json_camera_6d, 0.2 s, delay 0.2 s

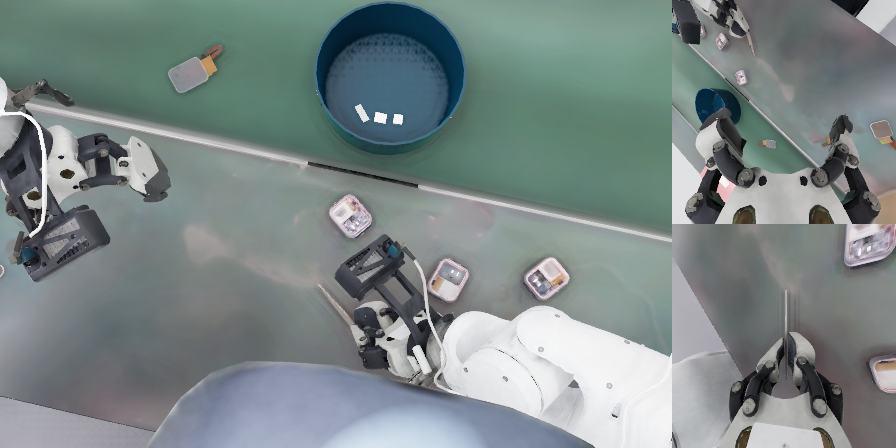R 26 121 951, -61 -4 79, 70 -49 52, 4. L -217 -8 821, 48 46 74, -84 49 24, 120. Camera 983, 0 -20 -98
{"right": {"position": [0.026, 0.121, 0.951], "rotation": [-0.367, -0.873, -0.322, 0.704, -0.487, 0.517], "gripper": 0.004}, "left": {"position": [-0.217, -0.008, 0.821], "rotation": [0.260, 0.737, -0.623, -0.836, 0.495, 0.237], "gripper": 0.120}}

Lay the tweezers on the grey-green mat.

{"right": {"position": [0.025, 0.125, 0.958], "rotation": [-0.367, -0.874, -0.319, 0.704, -0.485, 0.519], "gripper": 0.000}, "left": {"position": [-0.217, -0.008, 0.821], "rotation": [0.260, 0.737, -0.624, -0.837, 0.495, 0.235], "gripper": 0.120}}
